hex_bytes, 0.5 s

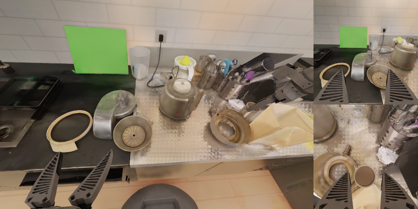R 531 413 370, -13 96 24, 86 -1 51, 91. L -165 334 92, -5 37 93, 100 -2 6, 119. Camera 563, 6 76 64, 100 -7 0

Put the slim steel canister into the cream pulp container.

7EE8068B08008008003AF800800800800800800032
